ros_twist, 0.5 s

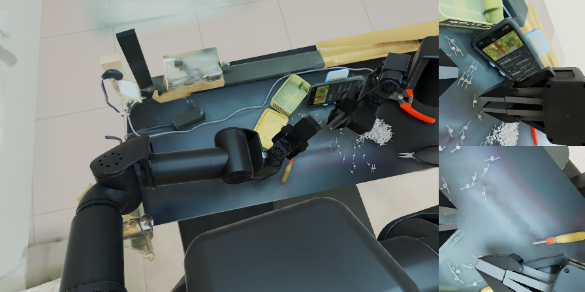R 284 -351 60, -16 23 -96, 73 68 4, 12. L 289 -269 48, 37 -78 -50, -90 -43 0, 0. Camera 152 32 748, 21 -5 -98, -24 -97 0

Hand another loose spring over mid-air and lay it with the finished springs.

right_twist: {linear: {x: -0.013, y: -0.094, z: -0.064}, angular: {x: -0.38, y: -0.37, z: 0.66}}
right_gripper: {position: 0.011}
left_twist: {linear: {x: 0.027, y: -0.011, z: -0.047}, angular: {x: 0.00, y: 0.00, z: 0.00}}
left_gripper: {position: 0.000}
